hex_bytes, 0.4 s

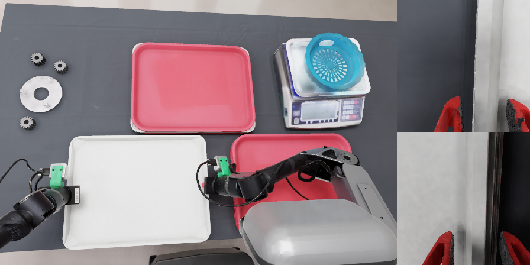R 152 947 93, -35 93 12, 94 34 5, 24. L -283 947 73, -1 96 27, 100 0 5, 24. Camera 1010, 12 95 28, 99 -13 0

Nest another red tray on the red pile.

8B47FB7507F180A7F1BF68A18197748077FF7F9BF7
